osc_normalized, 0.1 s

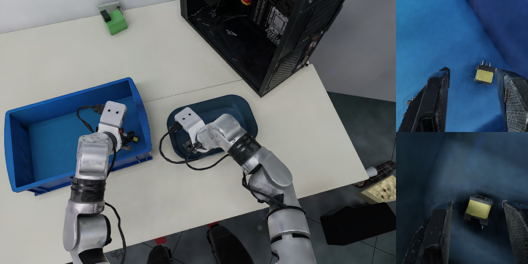R 369 -58 20, 27 25 -93, 45 -89 -11, 34. L 427 113 72, 48 -27 -84, -49 -87 0, 32. Camera 118 -9 761, 35 -9 -93, -25 -97 0

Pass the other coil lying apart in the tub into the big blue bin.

[0.000, 0.000, 0.000, 0.000, 0.000, 0.000, 0.26, 0.000, 0.000, 0.000, 0.000, 0.000, 0.000, 0.21]
